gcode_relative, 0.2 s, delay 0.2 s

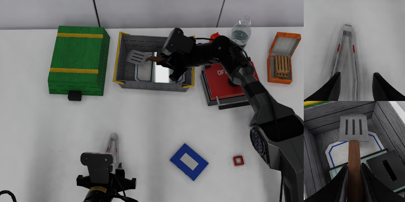R 538 -17 95, 29 67 -69, 92 -40 0, 14. L 227 128 62, 68 -9 -73, -7 -100 6, 35. Camera 17 24 924, 43 0 -90, 0 -100 0

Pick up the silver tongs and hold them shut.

T1 G91 G1 X0.0 Y0.0 Z0.0 A0.0 B0.0 C0.0 S0.0
T2 G91 G1 X-1.7 Y3.6 Z-0.4 A0.9 B0.1 C-0.3 S36.5
